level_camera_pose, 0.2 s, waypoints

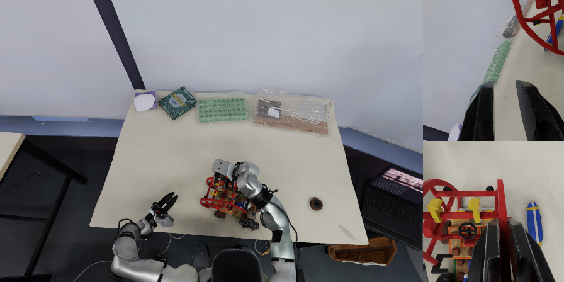R 38 833 287, -49 86 17, 30 -2 95, 7. L -152 870 225, 66 2 75, 40 84 -37, 19. Camera 1021, 0 88 48, 100 0 0
R509708322451586517530498595007 L462717306566502575540584463019

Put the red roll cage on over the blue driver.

R512709320450585516530500595000
